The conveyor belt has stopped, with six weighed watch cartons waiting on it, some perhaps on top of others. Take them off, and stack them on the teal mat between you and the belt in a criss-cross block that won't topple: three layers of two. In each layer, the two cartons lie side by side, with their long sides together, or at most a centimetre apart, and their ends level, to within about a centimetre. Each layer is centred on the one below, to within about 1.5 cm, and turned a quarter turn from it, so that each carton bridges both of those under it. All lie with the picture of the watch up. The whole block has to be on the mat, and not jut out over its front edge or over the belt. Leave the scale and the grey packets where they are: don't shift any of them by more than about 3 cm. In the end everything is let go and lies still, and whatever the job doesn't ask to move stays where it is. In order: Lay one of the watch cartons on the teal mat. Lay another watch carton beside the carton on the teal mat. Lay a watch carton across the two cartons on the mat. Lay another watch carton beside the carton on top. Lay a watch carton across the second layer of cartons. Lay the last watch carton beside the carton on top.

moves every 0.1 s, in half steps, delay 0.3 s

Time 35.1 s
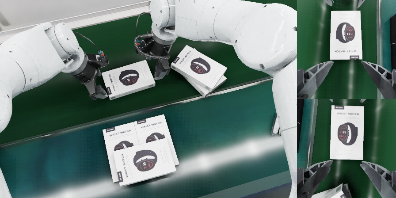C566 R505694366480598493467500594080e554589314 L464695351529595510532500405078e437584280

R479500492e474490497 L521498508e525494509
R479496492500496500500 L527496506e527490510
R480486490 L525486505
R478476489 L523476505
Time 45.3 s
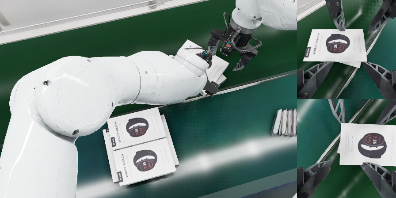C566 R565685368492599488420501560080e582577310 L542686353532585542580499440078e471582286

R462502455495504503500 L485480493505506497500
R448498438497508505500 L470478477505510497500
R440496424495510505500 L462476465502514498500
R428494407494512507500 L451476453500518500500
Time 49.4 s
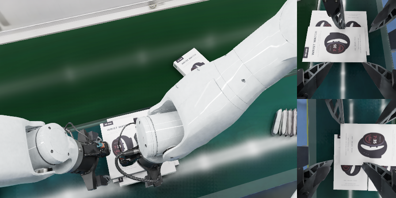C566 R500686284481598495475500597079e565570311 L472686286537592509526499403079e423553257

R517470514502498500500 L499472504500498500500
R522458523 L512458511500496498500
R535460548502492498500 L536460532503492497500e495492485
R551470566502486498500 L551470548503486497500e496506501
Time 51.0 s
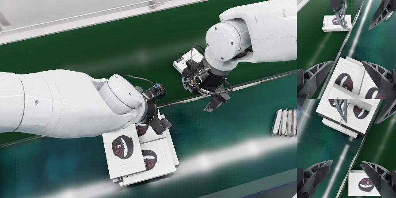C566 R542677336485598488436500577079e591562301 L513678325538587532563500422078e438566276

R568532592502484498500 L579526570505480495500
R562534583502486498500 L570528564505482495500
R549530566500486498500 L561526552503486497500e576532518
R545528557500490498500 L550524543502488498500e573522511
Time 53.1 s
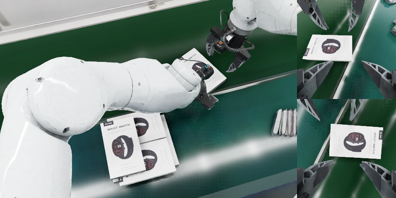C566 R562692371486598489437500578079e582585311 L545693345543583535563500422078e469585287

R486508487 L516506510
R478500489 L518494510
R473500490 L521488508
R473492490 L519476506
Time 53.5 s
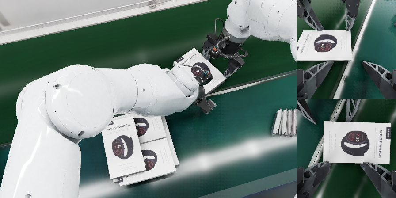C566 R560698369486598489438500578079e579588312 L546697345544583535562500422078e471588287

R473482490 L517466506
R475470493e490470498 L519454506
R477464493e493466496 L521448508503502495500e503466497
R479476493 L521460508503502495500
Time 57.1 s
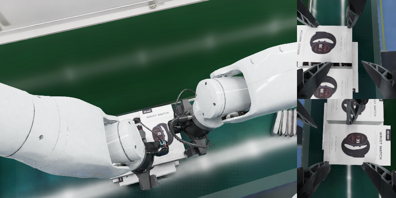C566 R525684301475597493476500597079e595563300 L503683284528596507526499403079e444552270

R477488493498496508500 L525490509504502493500
R477490493500496508500 L525490509504502493500
R477490493500496508500 L525490509504502493500
R477490493500498508500 L525490509504502493500
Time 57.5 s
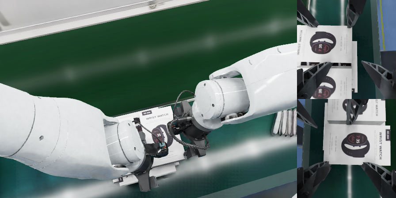C566 R525684301476597493476501597079e594564300 L503683284528596507526499403079e444552270

R477490491498498508500 L525490509504502493500
R477490491498498508500 L525490509504502493500
R477488493498498508500 L525490509504502493500
R477496493498498508500 L525498509504502493500
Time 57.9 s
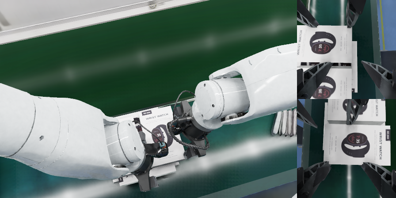C566 R525684301475597494476500597079e594564300 L503683284528596507526499403079e444553271

R477504493498496508500 L523508507504502493500
R479506493500496508500 L519510506504502493500
R481502494500498510500 L515508505504502493500
R490502498498498508500 L505504503502502492500
R502502500498500508500 L497504497501500494500
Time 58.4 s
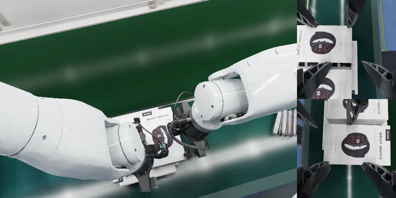C566 R525686301476597493475501597079e594565301 L503685284528596507526499403079e444554272

L498490500
L498478500
R496500499 L498470500
R494500499 L498468500
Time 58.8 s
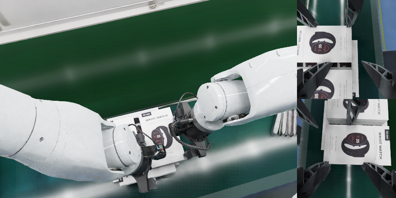C566 R525686301472596493475500597079e595565301 L502685284531595508525500403079e443554271

R488500498 L496476499e481488482
R486500497 L494486499e482494488
R484500497 L495492497
R484500497 L495492497
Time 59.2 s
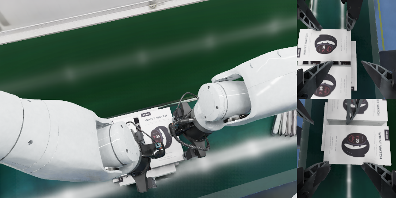C566 R524686300471596493475500597079e595566301 L501680284531595508525500403079e441551268

R490500498 L494494499
L496498499
hold
hold
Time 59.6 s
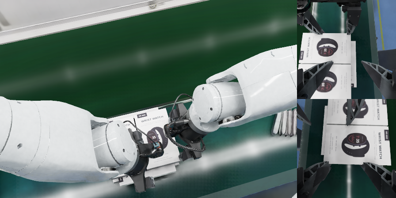C566 R521686299471596493475500597079e593566302 L501678284532594508525500403079e439550266

hold
R507496504 L500498498
R513490505 L500496498
R515470505 L489484504
R511454506 L480474508
R514436513499500504500 L458462514502500498500
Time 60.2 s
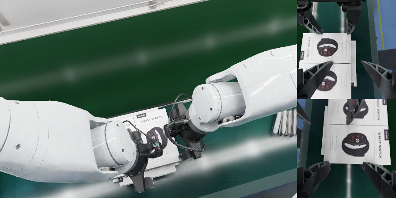C566 R523685300472596493475500597079e594565301 L500678284531595508525500403079e438549264

R517426516 L444456515503500497500
R524426521503502507500 L421452514503498495500
R530432523502502509500e571496433 L406454511503498495500
R534446522500502510500e571510437 L392458506503496495500e428496395
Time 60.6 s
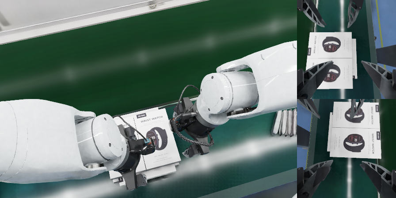C566 R525674301470595490474502597079e601561294 L493671285533594508524499403079e432545256

R534456524499502512500 L389462503501496494500e431508393
R532466521498502510500 L399468503501494494500
R530470521498502508500 L409470507503496495500
R525474516501502506500 L423476504503498497500
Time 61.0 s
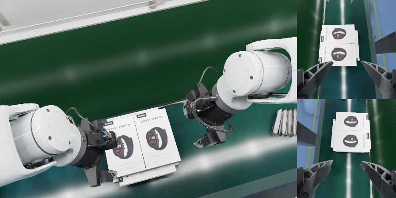C566 R532663304465593490474501597079e613559282 L473663285537592508523499403079e421542238

R522478513501502506500 L431480506503496497500
R514484509 L450484504e484512462
R512488509499502504500 L462488504e486512470
R507494504 L481492504
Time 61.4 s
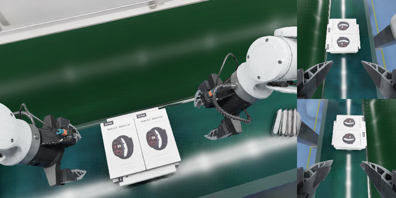C566 R538658307461591489474501597079e619561275 L458658285541591509524499403079e415543225

R502498502 L491498504
L498500502
hold
hold
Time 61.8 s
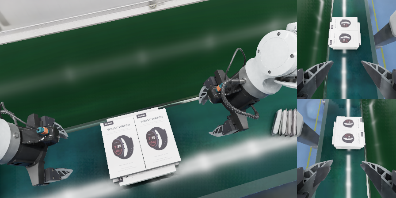C566 R539657308459591489475500597079e621562273 L453657285541591510525499403079e413545221

hold
hold
hold
hold
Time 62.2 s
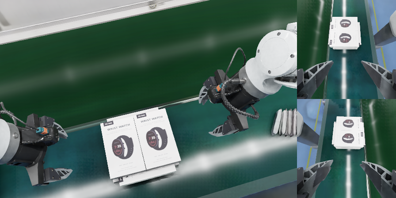C566 R539657308459591489475500597079e621562273 L453657285541591510525499403079e413545220

hold
hold
hold
hold
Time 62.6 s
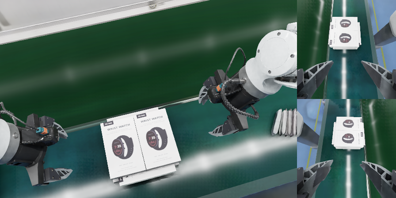C566 R539657308459591489475500597079e621562273 L453657285541591510525499403079e413545220

hold
hold
hold
hold
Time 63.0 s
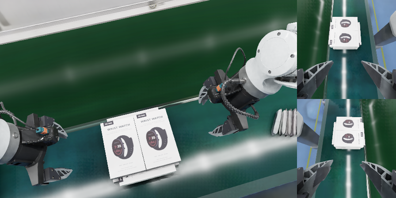C566 R539657308459591489475500597079e621562273 L453657285541591510525500403079e413545220

done
